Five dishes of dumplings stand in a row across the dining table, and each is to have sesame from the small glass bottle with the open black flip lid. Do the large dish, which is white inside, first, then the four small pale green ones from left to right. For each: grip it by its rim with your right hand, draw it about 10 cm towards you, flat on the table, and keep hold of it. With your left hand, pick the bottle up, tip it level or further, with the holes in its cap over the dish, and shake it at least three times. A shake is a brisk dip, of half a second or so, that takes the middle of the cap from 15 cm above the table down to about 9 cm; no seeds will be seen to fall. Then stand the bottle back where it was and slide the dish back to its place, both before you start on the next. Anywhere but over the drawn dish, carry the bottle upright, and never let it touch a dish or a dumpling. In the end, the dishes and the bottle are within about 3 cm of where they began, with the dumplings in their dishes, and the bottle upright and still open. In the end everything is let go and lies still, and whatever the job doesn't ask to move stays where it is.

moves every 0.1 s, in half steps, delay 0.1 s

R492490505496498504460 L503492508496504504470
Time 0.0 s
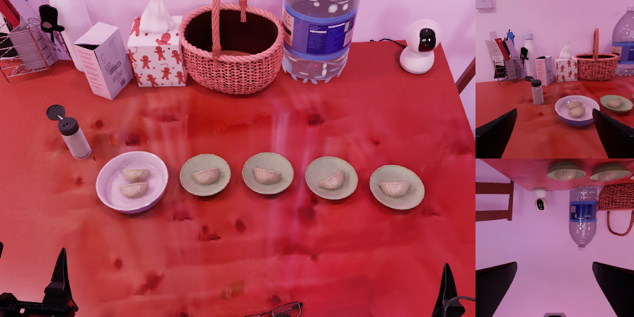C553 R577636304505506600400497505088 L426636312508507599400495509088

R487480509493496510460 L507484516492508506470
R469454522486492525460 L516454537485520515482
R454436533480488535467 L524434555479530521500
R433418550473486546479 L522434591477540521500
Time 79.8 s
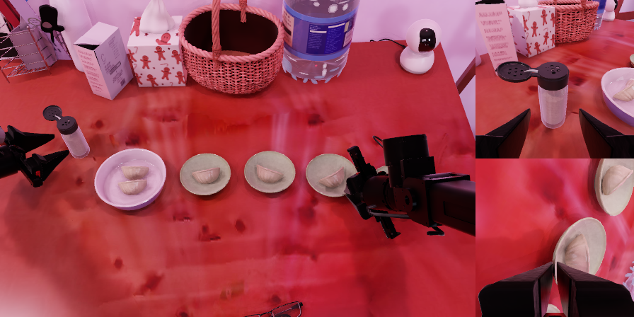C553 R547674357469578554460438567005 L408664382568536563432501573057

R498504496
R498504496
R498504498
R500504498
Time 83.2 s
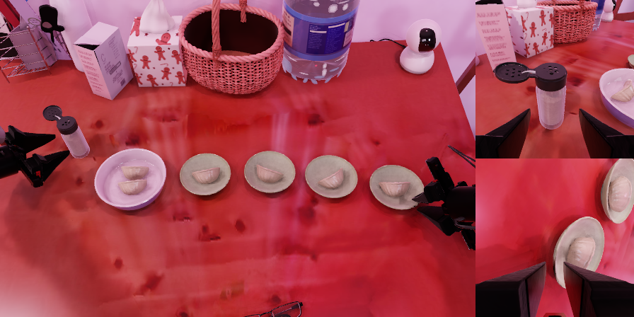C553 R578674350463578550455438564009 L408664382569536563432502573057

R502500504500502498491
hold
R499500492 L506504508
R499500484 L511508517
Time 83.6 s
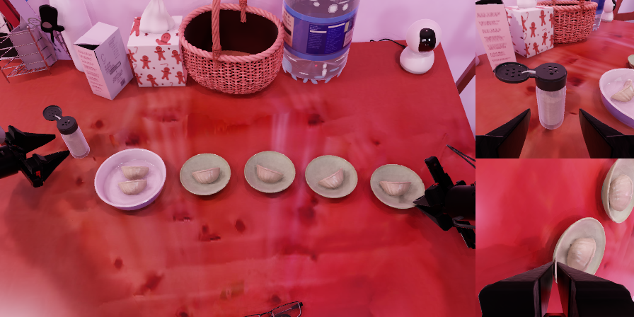C553 R578674351464578550455438564005 L408664382569536563432501573057

R499500460 L522514529
R498500442 L528524534
R499500426 L524524531
R499500420 L518520525
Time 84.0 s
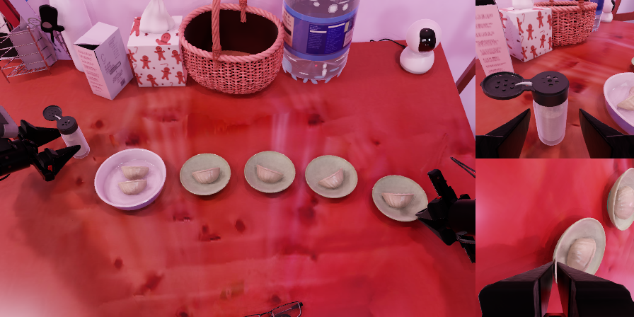C553 R578674342464579550455438565005 L414665386570535562433501575057

R499500424 L505514516498496502460
R500500430 L499512508498496502460
R499500452 L494510502498498500460
R500500468 L494510502498498500463
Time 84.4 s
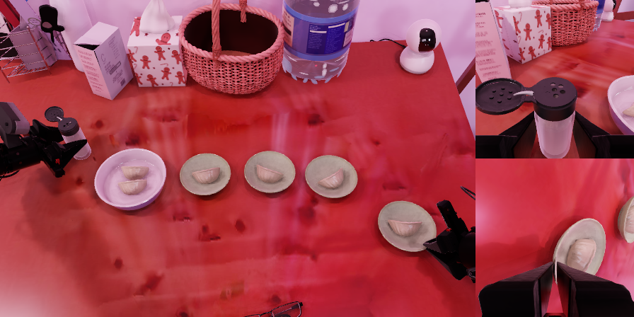C553 R577674327464579550456438565005 L416666389570535562434500575038

R499498484 L496510502498498500463
R500498494 L496510500496498500463
L496496500
L496482500
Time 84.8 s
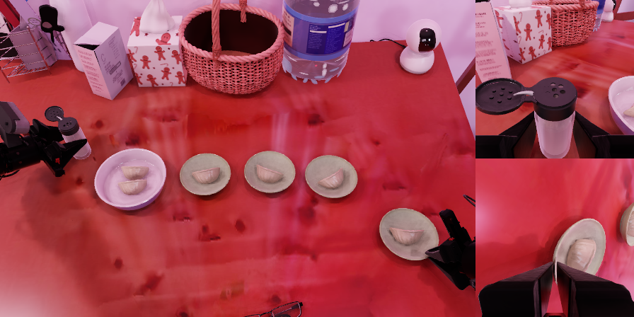C553 R577674325464579550456438565005 L416666389570535562434501575038

L502444498
L506406498
L551394487506498500490
L594410472506496500490
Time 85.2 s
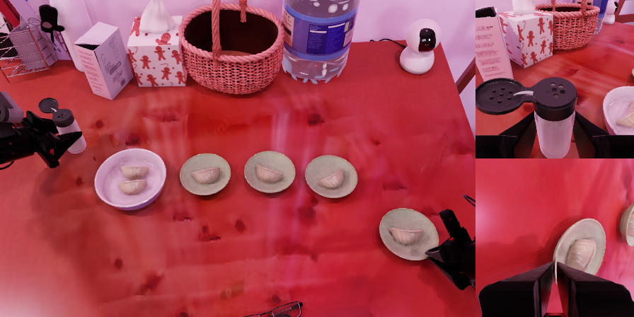C553 R577674325464579550455438565005 L417654387568537563431502572038

L638452461
L648474460504496500490
L642484461504492500490
L640480461506492500490
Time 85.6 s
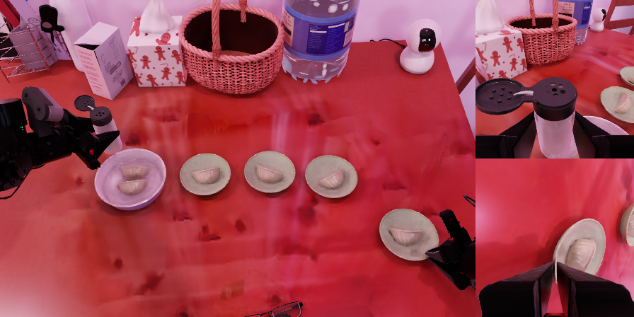C553 R577674325464579550455439565005 L441651379567539563431503572038

L640476463508492499490
L640476463510490497490
L640478463508490497490
L638476463508490497490
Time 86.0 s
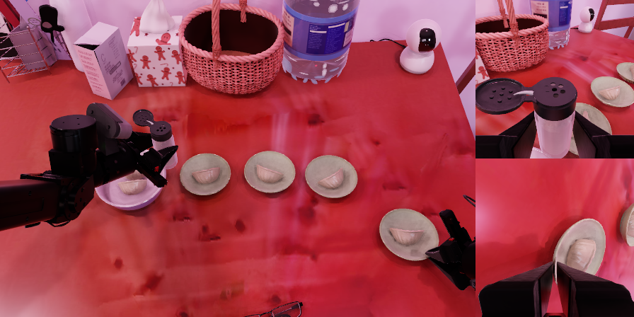C553 R577674325464579550455439565005 L470652370565540565429502570038

L638476463508490497490
L640476463508490495490
L640478463508490495490
L640480463506488496490
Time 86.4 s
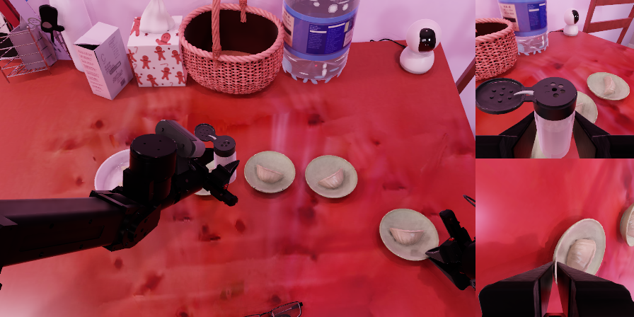C553 R577674325464579550455439565005 L501651360562540567426501568038

L640480463506488496490
L640482463506488496490
L638486461504490496490
L638488461502490498490
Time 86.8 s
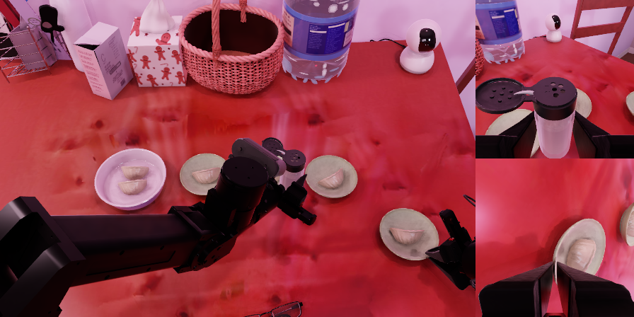C553 R577674325464579550455438565005 L526651352560538570424500565038

L638488461502490498490
L638490459502488498490
L620492462502490496490
L602494467502490498490
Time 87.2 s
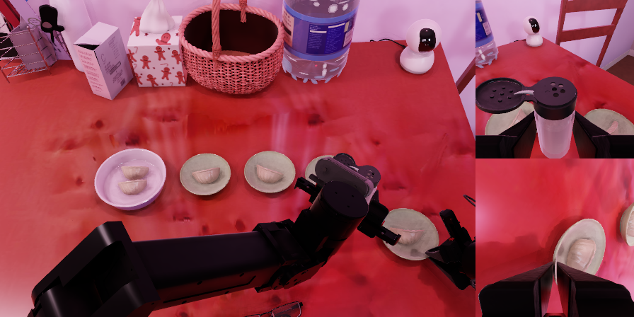C553 R577674325464579550455438565005 L554651343558538572422499563038

L569492482502492498490
L540490495502492498490
L514488505502492498490
L502486506502494496490
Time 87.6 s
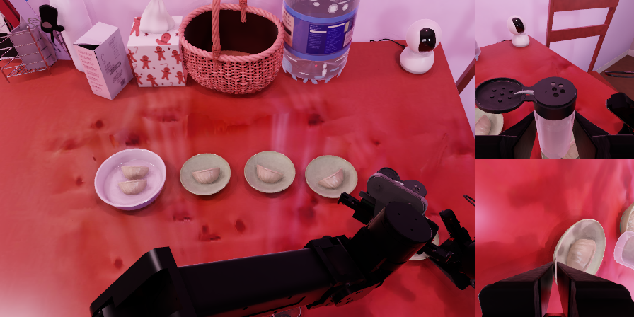C553 R577674325464579550455438565005 L567652339556539573421499561038

L498486506504496496490
L500486506504496496490
L500484506504498496490
L500484506504498496490
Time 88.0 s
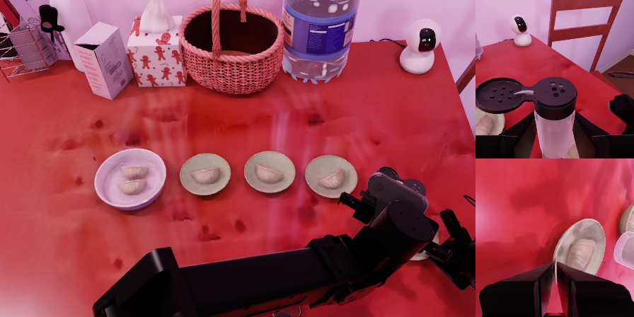C553 R577674325464579550455438565005 L566652339555539574420499560038

L502486504504498496490
L502488502
L500492502
hold
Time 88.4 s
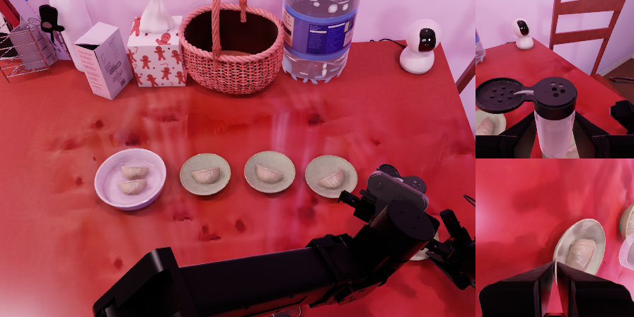C553 R577674325464579550455438565005 L566650339555537575419499559038

hold
hold
L498494506509508515490
L495490512520514533490
L489488515536528560490
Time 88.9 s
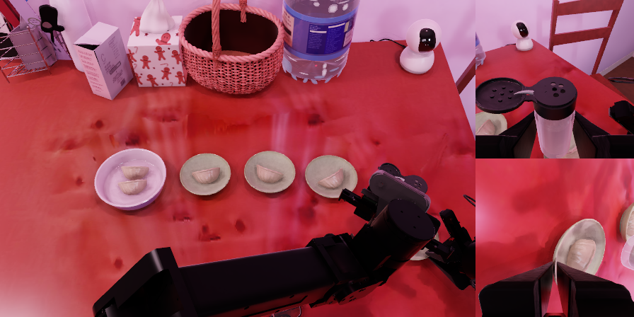C553 R577674325464579550455438565005 L567650340555537575421494561038

L481490519547536579490
L483482521554544589490
L487474519556546593490
L493470516556548593490
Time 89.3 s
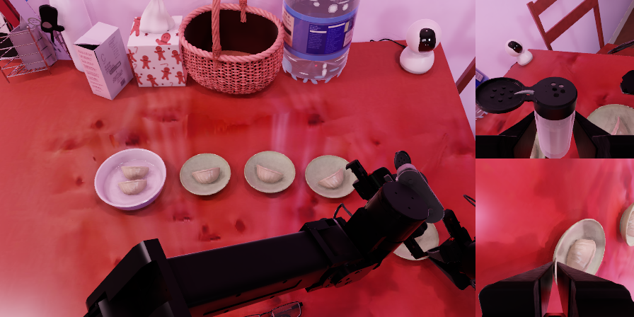C553 R577674325464579550455438565005 L564647344552541575456438565038

L497470514556550593490
L505470512554552593490
L509474511554552593490
L512482507552554593490
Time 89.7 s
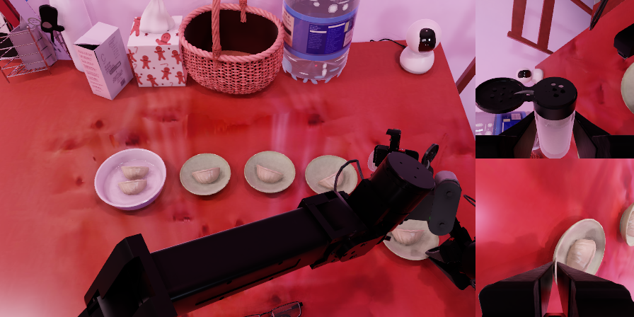C553 R577674325464579550455438565005 L564639347551542575508411545038

L516488503552554595490
L516496499541546580490
L514504495532536564490
L508552494515522539490
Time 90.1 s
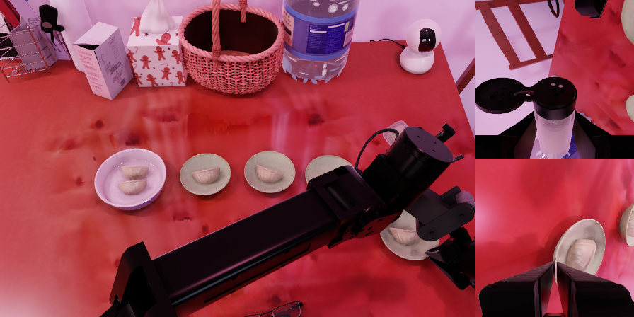C553 R577674325464579550455438565005 L567633350550544574559419508038

L502594494503510520490
L502616494498504506490
L504602496
L508502497504504494490
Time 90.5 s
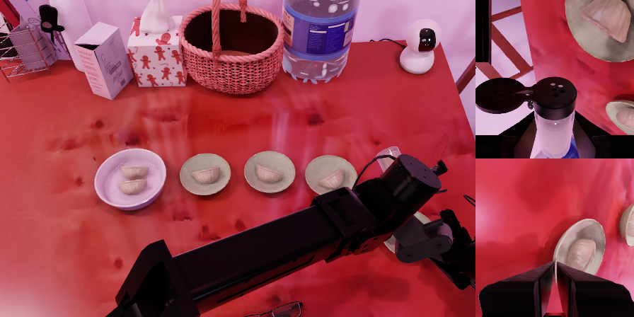C553 R577674325464579550455438565005 L566655349547550573571429503038

L510420499502504494490
L508378497
L502380494
L495488492496502506490
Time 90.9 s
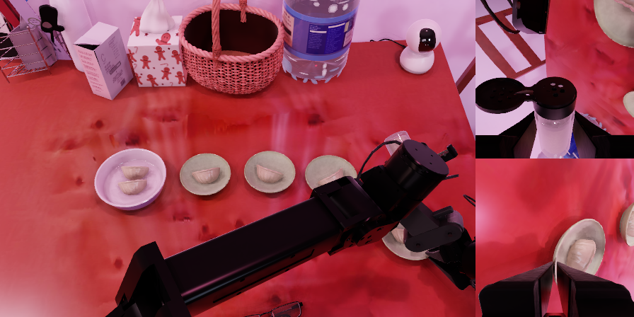C553 R577674325464579550455438565005 L568637350550544574566425500038

L494596492493502510490
L500646494493502510490
L504622496
L508508499503502492490
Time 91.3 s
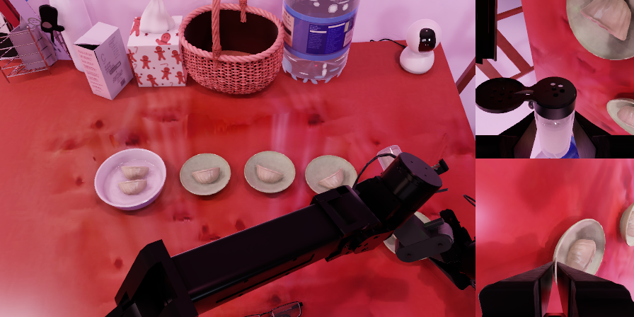C553 R577674325464579550455438565005 L566653349548550573570429502038

L508432499502502494490
L506386498
L504380496
L497488492496502504490
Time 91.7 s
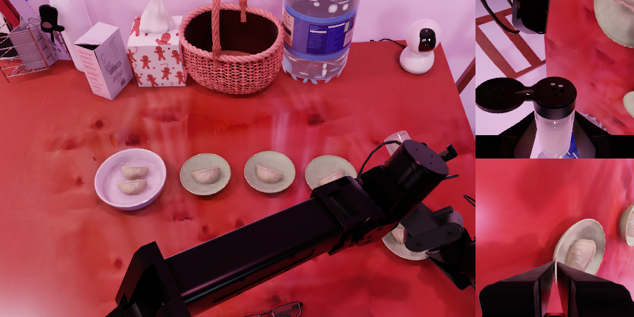C553 R577674325464579550455438565005 L568632350551543575565424499038

L491596491493502510490
L497644492493502510490
L504618496
L510508499502502494490
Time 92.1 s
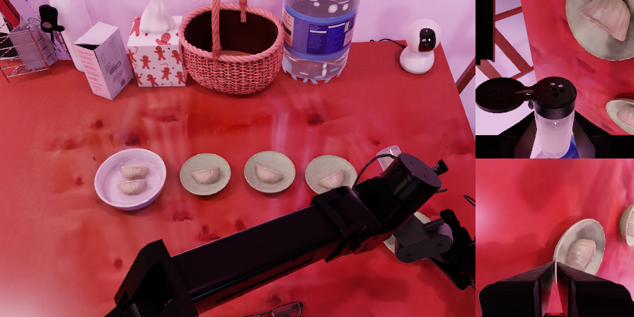C553 R577674325464579550455438565005 L566651349547550572571429502038

L508434499502502494490
L506392498
L502394494
L492454493487494489490
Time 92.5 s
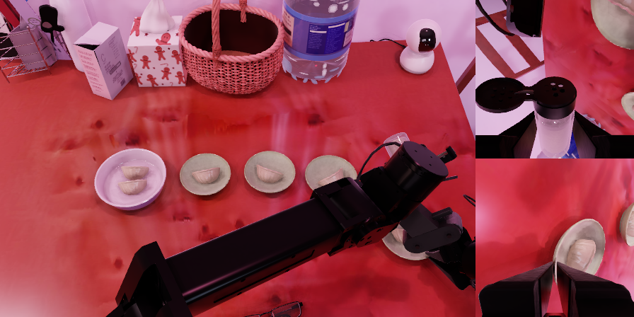C553 R577674325464579550455438565005 L567638350550545574566425500038

L485520491475484478490
L483552491457470451490
L483534491451458425490
L491514489448452407490
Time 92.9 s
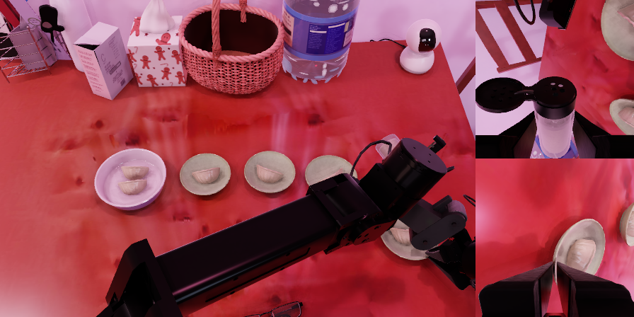C553 R577674325464579550455438565005 L564642348548549573545415527038

L495512486448450403490
L501518482444452405490
L503522480444452405490
L512516475444454403490
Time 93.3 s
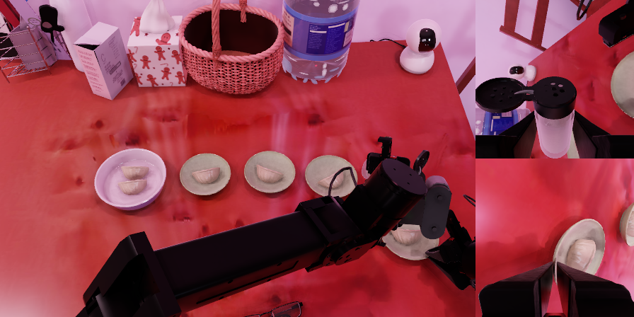C553 R577674325464579550455438565005 L562647346551544574483421559038

L516512475444454403490
L521506477442456404490
L523508477442456406490
L519510481451466423490
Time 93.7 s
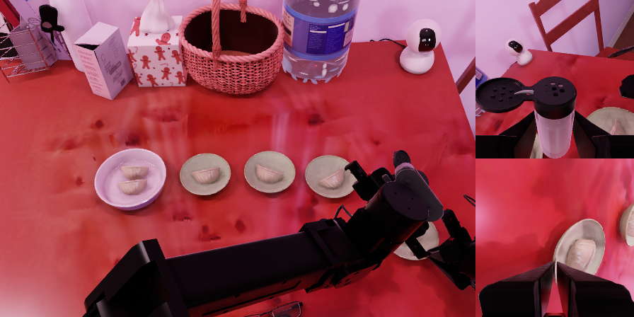C553 R577674325464579550455438565005 L565647342554539575436462566038

L515514485460474440490
L508508494478484465490
L504506498491492485490
L502504498
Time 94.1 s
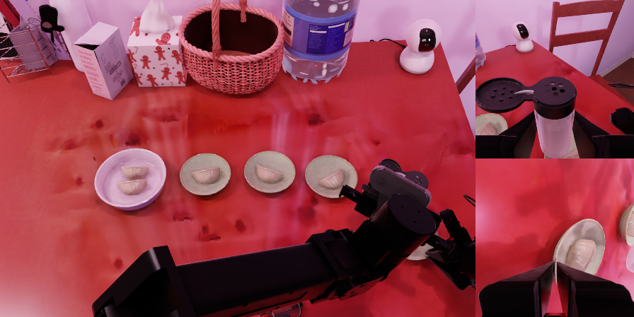C553 R577674325464579550455438565005 L567649340555537575420498560038

L502504498
L502506498
L502506498
L502506498
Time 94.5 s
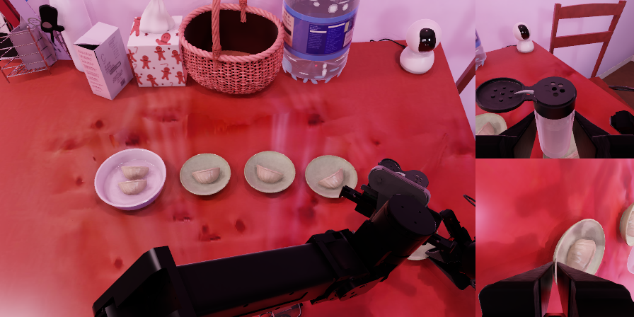C553 R577674325464579550455438565005 L567648340555536575419500559038

L502504498
hold
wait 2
L486500505
L474500508
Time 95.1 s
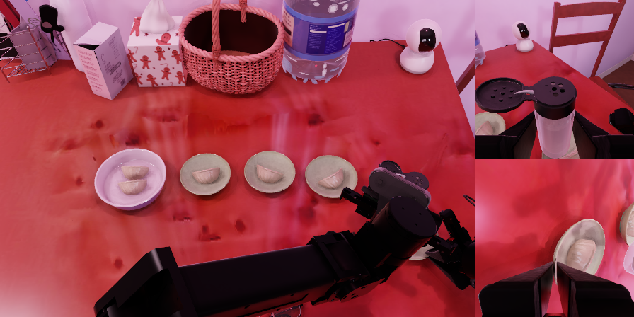C553 R577674325464579550455438565005 L567649340555536575419500559038

L443496518500504500490
L418484529
L387478545502504496490
L371480548502506496490
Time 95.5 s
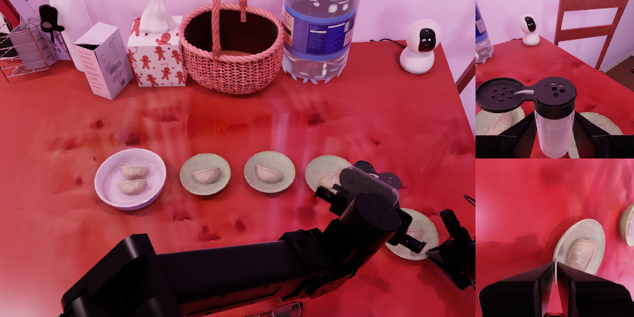C553 R577674325464579550455438565005 L555651343555539574420500560038

L363482547504508498490
L363482547504510498490
L364482543504510498490
L366482541504512496490
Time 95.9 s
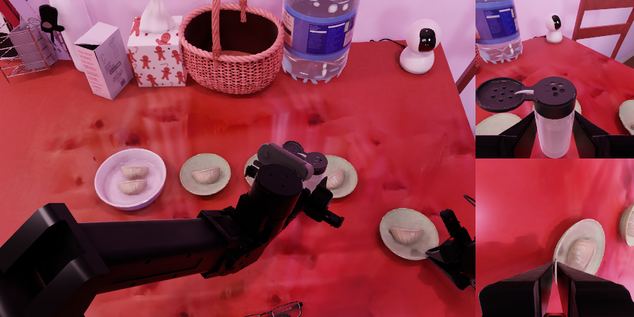C553 R577674325464579550455438565005 L527650353556539573421500561038

L366484541504512498490
L366486541504512498490
L366486539504512498490
L368486536504512498490
